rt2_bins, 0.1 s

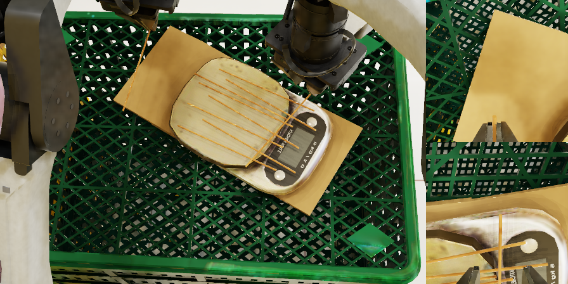R 348 -79 92, -3 -1 -100, -63 -78 3, 22. L 439 133 97, -1 0 -100, -21 -98 0, 2. Camera -1 -7 737, 38 7 -92, 3 -100 -6

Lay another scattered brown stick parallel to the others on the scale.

0 128 128 128 128 128 128 193 128 128 128 128 128 128 252
